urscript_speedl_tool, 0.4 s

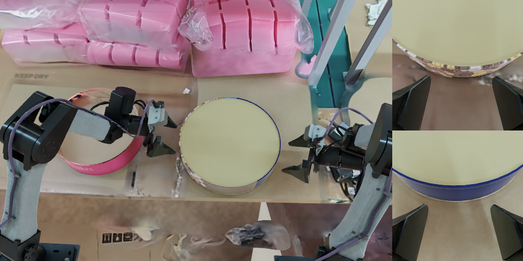R 253 930 403, -90 32 30, 33 1 95, 87. L -97 922 466, 93 37 -2, -2 -1 -100, 86. Camera 987, -2 88 47, 100 3 0

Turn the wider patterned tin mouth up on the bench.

speedl(in_tool([0.026, -0.022, 0.059, 0.05, 0.12, 0.03]), a=5) # right
rq_move(0) # right
speedl(in_tool([0.028, 0.016, 0.041, -0.08, 0.08, 0.08]), a=5) # left
rq_move(0) # left
